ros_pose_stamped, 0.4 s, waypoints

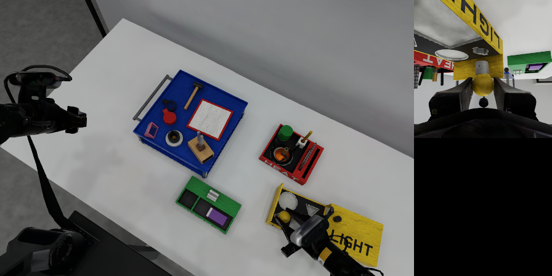R 354 -138 82, 33 79 -52, -92 39 0, 31. L 250 411 301, 48 18 -86, -39 92 -2, 47. Camera 167 1 835, 34 20 -92, 52 -86 0
right_pose: {position: {x: 0.3542, y: -0.1377, z: 0.0824}, orientation: {x: -0.483, y: 0.724, z: 0.272, w: 0.411}}
right_gripper: {position: 0.0312}
left_pose: {position: {x: 0.2499, y: 0.4108, z: 0.3007}, orientation: {x: -0.194, y: 0.944, z: 0.043, w: 0.262}}
left_gripper: {position: 0.0466}

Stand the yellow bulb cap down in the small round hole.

right_pose: {position: {x: 0.3556, y: -0.1361, z: 0.0745}, orientation: {x: -0.474, y: 0.722, z: 0.282, w: 0.419}}
right_gripper: {position: 0.0000}
left_pose: {position: {x: 0.2497, y: 0.4106, z: 0.3005}, orientation: {x: -0.194, y: 0.944, z: 0.044, w: 0.263}}
left_gripper: {position: 0.0474}
